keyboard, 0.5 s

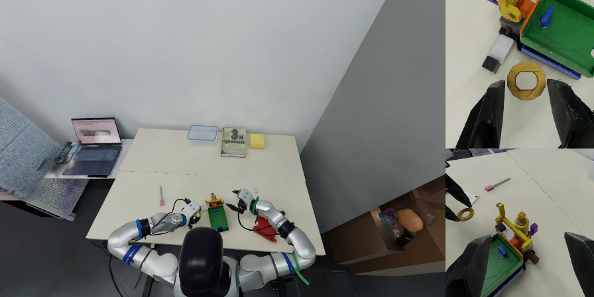R 21 814 344, -83 37 42, 46 0 89, 60. L -146 897 295, 43 80 43, 67 4 -74, 34. Camera 1021, -2 79 62, 100 2 0

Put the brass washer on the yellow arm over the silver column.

R> d3 f7 s3 i1 j3 L> d32 r37 w38 e14 j3 x34
